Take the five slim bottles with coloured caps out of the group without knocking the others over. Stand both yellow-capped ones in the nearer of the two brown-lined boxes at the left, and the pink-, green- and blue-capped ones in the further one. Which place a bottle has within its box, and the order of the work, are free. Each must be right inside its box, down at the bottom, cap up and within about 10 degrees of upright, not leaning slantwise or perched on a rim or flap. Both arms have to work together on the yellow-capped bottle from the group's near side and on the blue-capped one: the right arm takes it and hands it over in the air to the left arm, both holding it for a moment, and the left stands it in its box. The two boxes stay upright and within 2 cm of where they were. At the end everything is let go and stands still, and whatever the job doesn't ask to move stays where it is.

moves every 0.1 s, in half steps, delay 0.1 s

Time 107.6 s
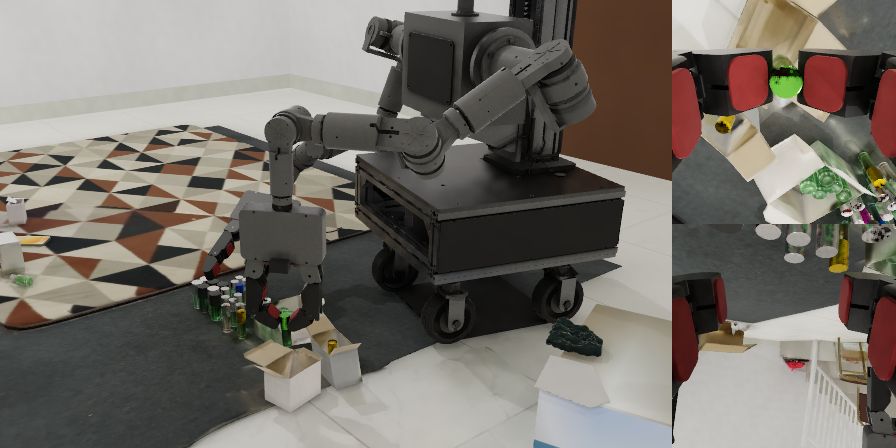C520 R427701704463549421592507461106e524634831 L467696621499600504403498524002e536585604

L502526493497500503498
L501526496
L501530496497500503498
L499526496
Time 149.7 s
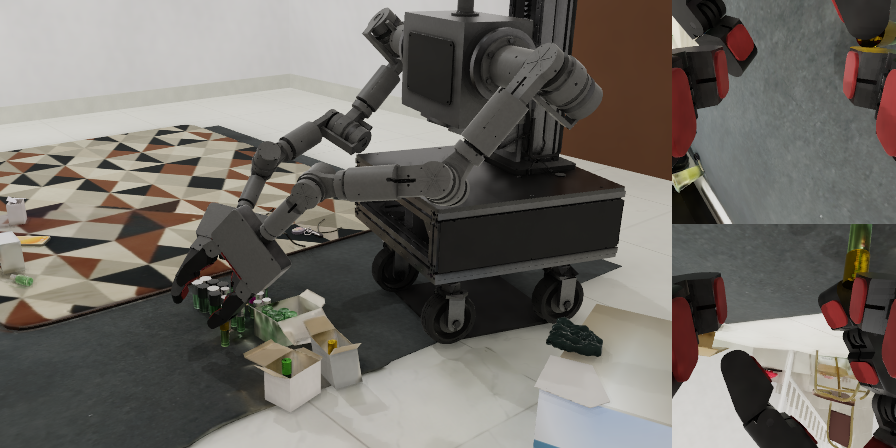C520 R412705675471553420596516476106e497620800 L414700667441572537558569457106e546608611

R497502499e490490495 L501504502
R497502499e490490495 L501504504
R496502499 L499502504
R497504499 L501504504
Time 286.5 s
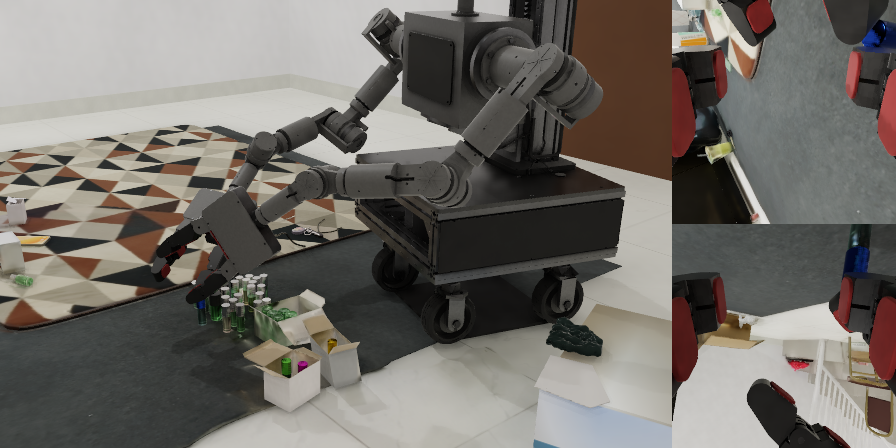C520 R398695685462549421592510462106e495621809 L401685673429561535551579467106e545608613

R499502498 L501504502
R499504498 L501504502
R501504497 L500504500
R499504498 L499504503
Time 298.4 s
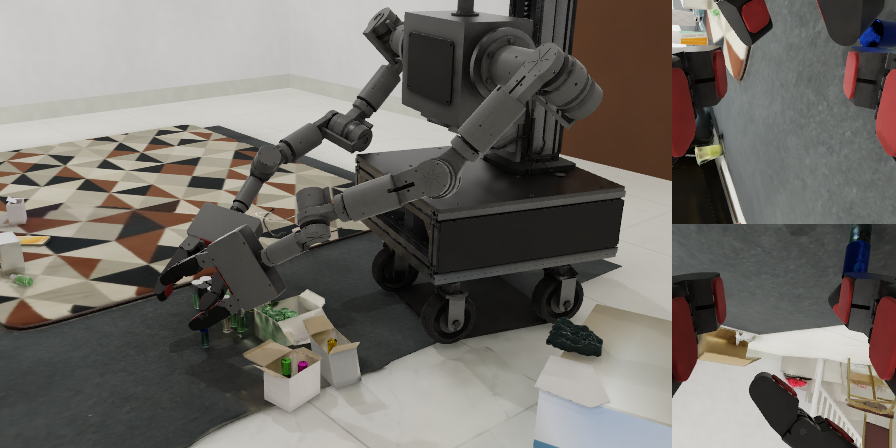C520 R400707681460554426591516463106e498621798 L403701668427554541549584476106e545608616

R502496506 L498498494
R504496505 L496498495
R502498506 L497500497
R501500504 L499500496
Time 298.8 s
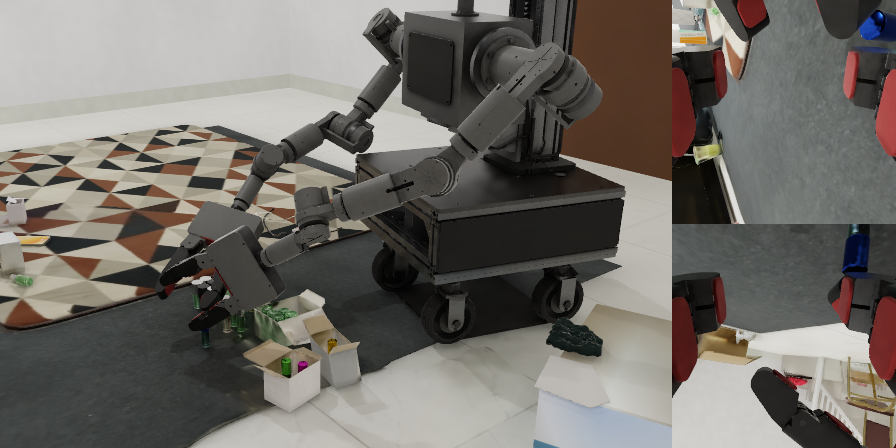C520 R400706682460554426591515462106e499622799 L403700667427555541549584477106e544607617

R501498504 L499498498
R501496502 L499498496
R501498504 L499498496
R501498504e494498514 L497498497
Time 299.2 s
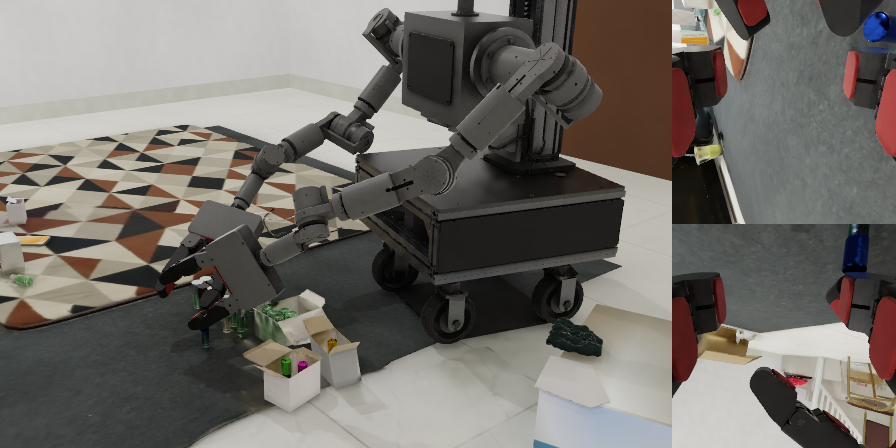C520 R400705682460554426591515462106e499622800 L402700667427554542549584477106e544606617

R501496502e494498514 L497500497
R499496504 L499500496
R499496504 L499498496
R499498504 L499498496
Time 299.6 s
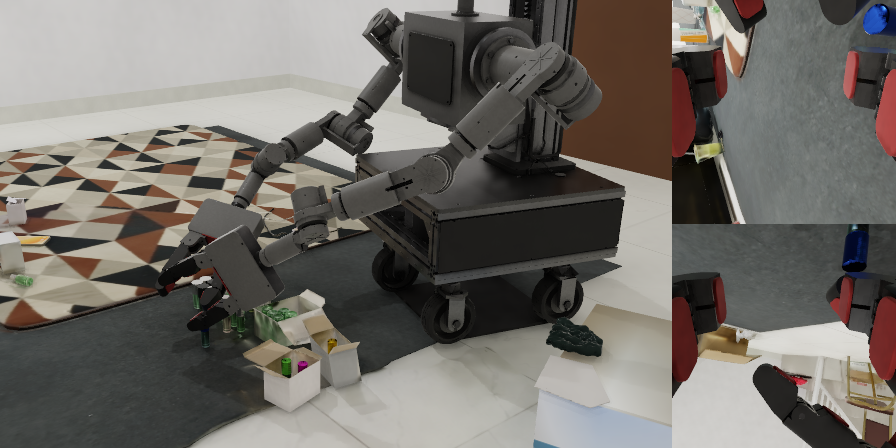C520 R400704683460554426591515462106e498622802 L402700666427555541549584477106e543606617

R501498502 L497498497
R501498502
hold
hold
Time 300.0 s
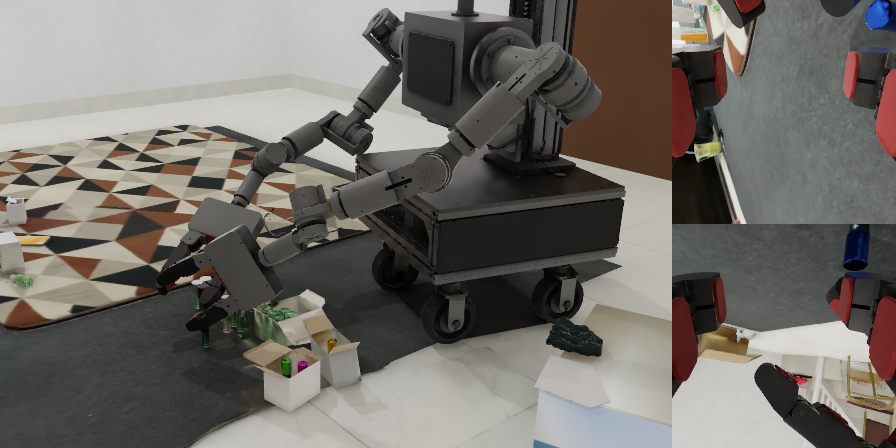C520 R400704683460554426591515462106e498622803 L402699665427555541549584477106e543605617

hold
hold
hold
hold
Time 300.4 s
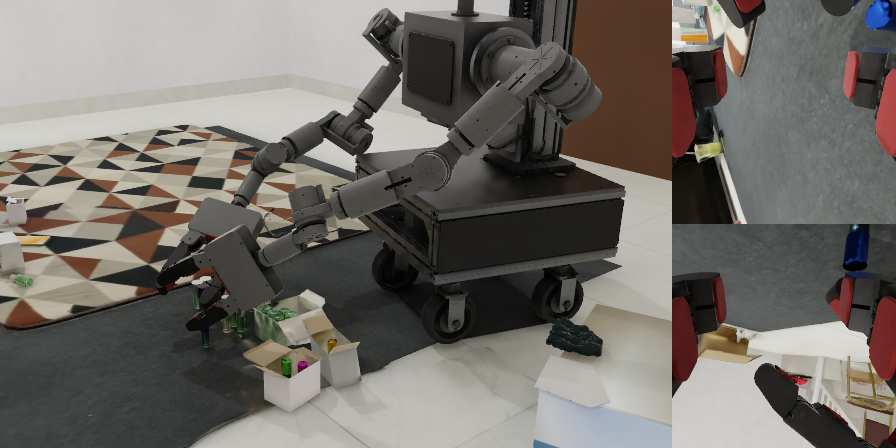C520 R400704683460554426591515462106e498622803 L402700665427555541549584476106e543605617

Le504504492
Le504504492
L505488496
L510478493
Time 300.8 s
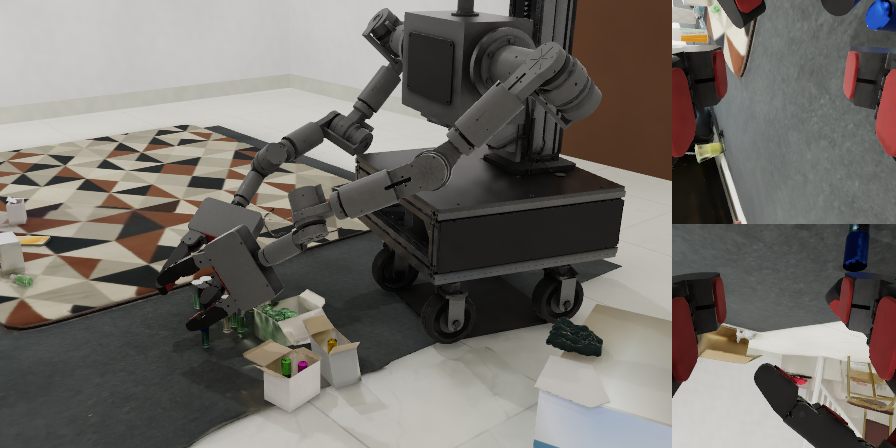C520 R400704683460554426591515462106e498622803 L401698666427554542549584477106e543605616

L515480489
L515486489
R504496499 L514484490
R506494498 L515482487
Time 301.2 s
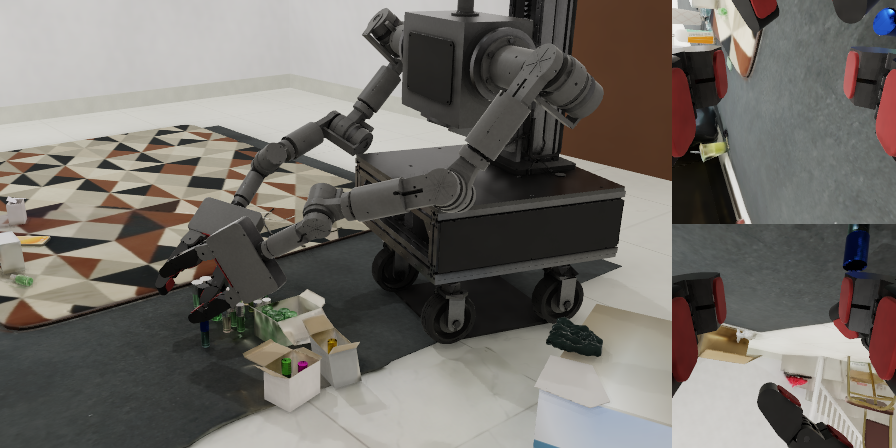C520 R401704683460554426591515462106e498622803 L404693665427554542549584477106e549611607

R506494500501498497500 L515480489
R506494500 L517482488
R506496498 L512486490
R505496494501500496500 L514488490
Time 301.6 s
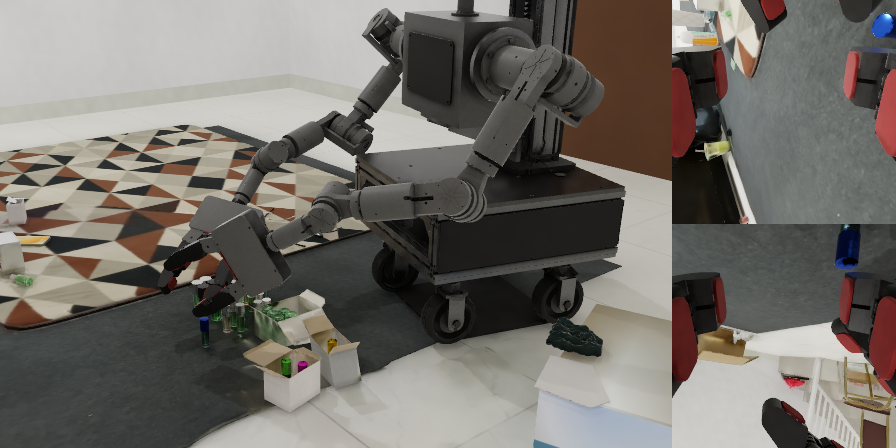C520 R402702683462555426592515464106e498622804 L407689664427554542548584476106e554614603

R508500493502500493500 L517486488
R510500493 L519484488
R508500493501498497500 L519484488
R510500493503498495500 L519482488
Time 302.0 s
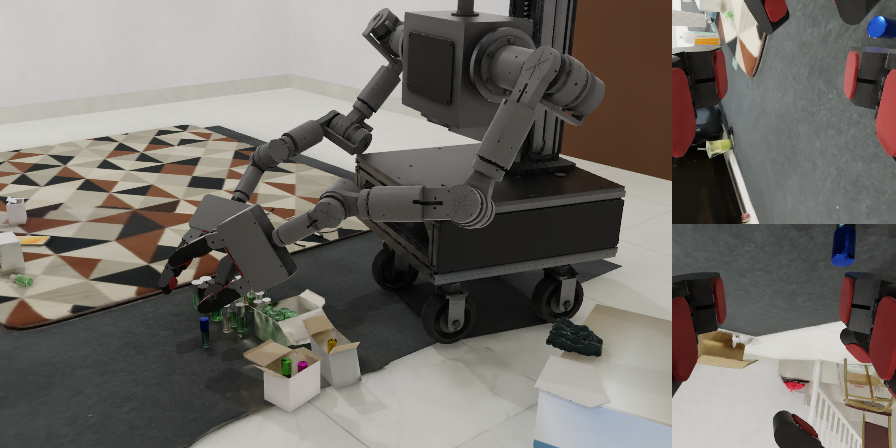C520 R403703682464557426592512464106e498622804 L410685662427554542548584476106e558616600

R507500496 L514490490
R512502490503498495500 L514494491506494492500
R518504484503496491500 L518494490512488484500
R518504484503498491500 L518494490512488484500
